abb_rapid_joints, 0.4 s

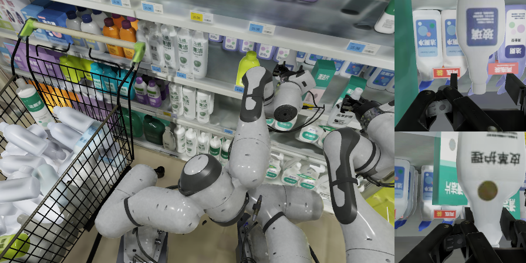R joints -6 -78 -43 -162 -21 153 -25, 318 -519 503, 90 -12 -41, 13 99 -1, 38. L joints 64 -56 -94 -105 13 182 -68, 537 -360 469, 93 -31 -19, 32 95 4, 66. Camera -311 16 1141, 60 1 -80, 2 -100 0
T_ROB_R: MoveAbsJ [-5.8,-77.6,-43.4,-162.3,-21.2,153.0,-24.9], vmax, fine, tool0;
T_ROB_R: g_MoveTo 38.1;
T_ROB_L: MoveAbsJ [63.9,-55.5,-94.2,-104.6,12.9,182.5,-68.5], vmax, fine, tool0;
T_ROB_L: g_MoveTo 65.6;

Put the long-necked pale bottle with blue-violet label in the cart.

T_ROB_R: MoveAbsJ [-5.5,-78.2,-43.4,-162.1,-21.5,152.6,-24.3], vmax, fine, tool0;
T_ROB_R: g_MoveTo 0.4;
T_ROB_L: MoveAbsJ [68.1,-52.6,-97.5,-101.3,13.0,181.5,-67.8], vmax, fine, tool0;
T_ROB_L: g_MoveTo 65.9;
